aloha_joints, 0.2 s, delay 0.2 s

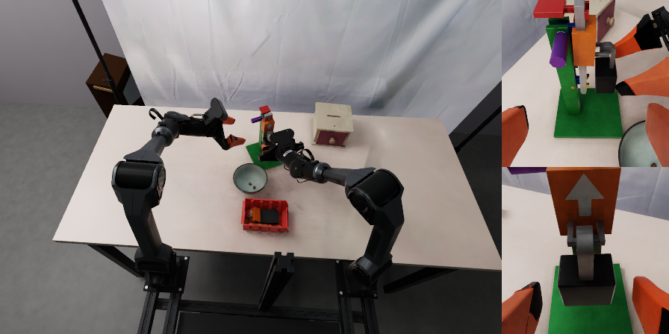R joints 37 108 -57 36 -18 -29, 425 -34 145, 79 34 -51, 39 -92 -1, 71. L joints -5 106 -73 -71 56 105, 425 100 215, 34 -79 -50, -92 -40 1, 90. Camera -193 48 943, 54 0 -84, 2 -100 2
[-0.080, 1.858, -1.281, -1.243, 0.978, 1.830, 0.90, 0.645, 1.891, -0.991, 0.633, -0.319, -0.498, 0.71]

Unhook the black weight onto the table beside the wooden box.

[-0.080, 1.858, -1.281, -1.243, 0.978, 1.830, 0.90, 0.650, 1.867, -0.970, 0.641, -0.321, -0.506, 0.73]
